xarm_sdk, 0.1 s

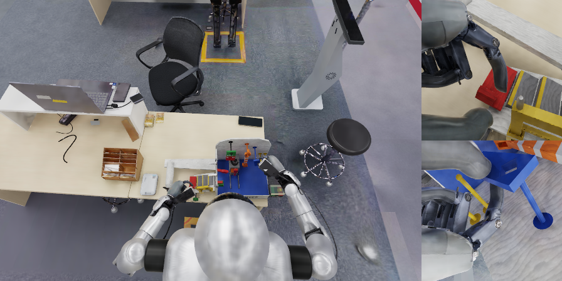R 455 -169 212, 9 79 -60, 99 -2 12, 5, tips 40 135 90, 40 146 114, 15 109 55, -1 115 59, -24 114 57. L 335 173 103, 15 -71 -68, -99 -9 -12, 24, tips 41 -121 89, 43 -142 127, 17 -105 64, 1 -110 63, -23 -110 63. Camera -19 39 1316, 47 3 -88, 4 -100 -1
right.set_servo_cartesian([455.0, -169.2, 211.7, 168.8, -52.3, 97.7])
right.set_gripper_position(47)
right.move_thumb(40.4, 134.9, 90.3)
right.move_index(40.2, 145.6, 114.3)
right.move_middle(15.4, 108.9, 54.8)
right.move_ring(-0.7, 115.4, 59.3)
right.move_little(-24.3, 113.9, 57.2)
left.set_servo_cartesian([335.0, 173.1, 103.3, -170.3, -46.1, -91.6])
left.set_gripper_position(221)
left.move_thumb(40.7, -121.3, 89.2)
left.move_index(43.4, -142.5, 127.4)
left.move_middle(16.8, -105.2, 63.9)
left.move_ring(1.2, -109.9, 63.2)
left.move_little(-22.5, -110.1, 62.6)

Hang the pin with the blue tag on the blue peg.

right.set_servo_cartesian([459.9, -168.2, 212.8, 168.7, -52.5, 97.8])
right.set_gripper_position(0)
right.move_thumb(40.6, 134.5, 91.0)
right.move_index(40.2, 145.4, 114.3)
right.move_ring(-0.7, 115.4, 59.2)
left.set_servo_cartesian([335.0, 173.2, 103.2, -170.3, -46.2, -91.6])
left.set_gripper_position(265)
left.move_thumb(40.6, -121.3, 89.2)
left.move_index(43.3, -142.1, 127.3)
